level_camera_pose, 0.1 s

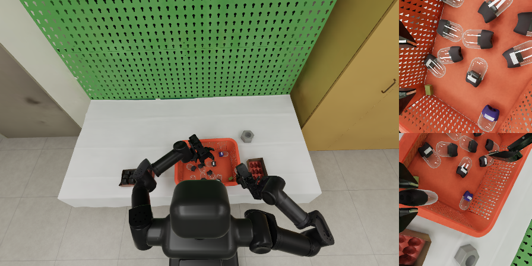R 218 1187 434, -17 75 64, 86 -20 46, 23. L 29 1224 534, 35 92 -17, 84 -23 49, 52. Camera 1403, -2 85 53, 100 2 0
R555797359483575564586480546023 L507806384535592483584477549052

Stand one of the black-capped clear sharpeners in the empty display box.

R564796360488582556590485540000 L505809384527596489587481546054
